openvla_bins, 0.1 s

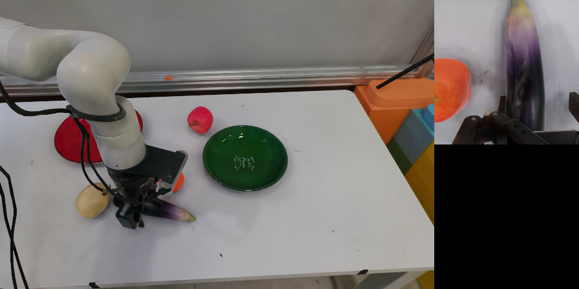R -164 152 657, 0 67 74, -26 72 -65, 70. Camera 613, -1 -67 -74

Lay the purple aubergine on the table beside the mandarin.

128 123 123 128 128 128 208
